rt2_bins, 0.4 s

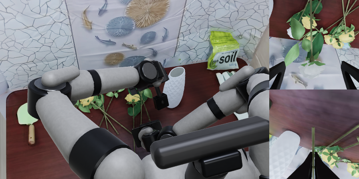R 339 -44 68, 59 -35 -73, 11 93 -36, 4. L 449 -35 206, 43 17 -88, -23 97 8, 89. Camera -166 165 1138, 53 -15 -83, -28 -96 0

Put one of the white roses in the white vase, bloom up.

0 128 128 128 128 128 128 255 132 129 118 128 129 127 30
